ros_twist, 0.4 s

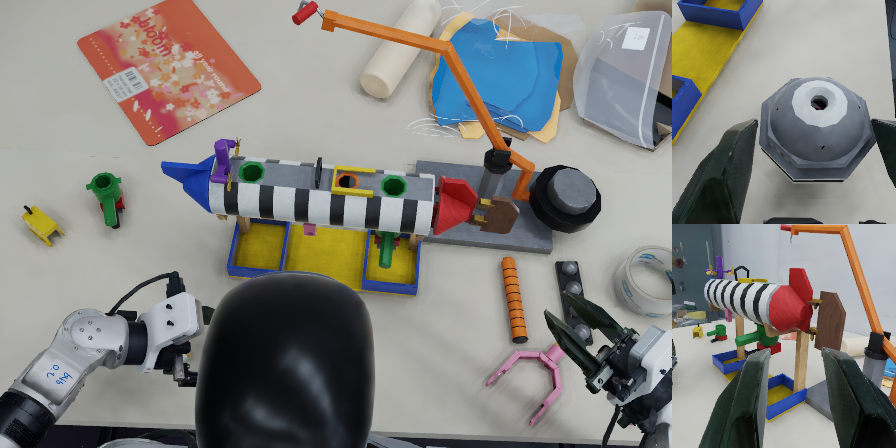R 207 -256 190, 68 70 21, 72 -70 1, 27. L 199 105 72, 18 -85 -49, -98 -21 1, 64. Camera -101 -28 893, 50 1 -87, 3 -100 0

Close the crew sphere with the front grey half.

right_twist: {linear: {x: 0.000, y: 0.000, z: 0.000}, angular: {x: 0.00, y: 0.00, z: 0.00}}
right_gripper: {position: 0.028}
left_twist: {linear: {x: 0.001, y: 0.000, z: -0.008}, angular: {x: 0.00, y: 0.00, z: 0.00}}
left_gripper: {position: 0.057}
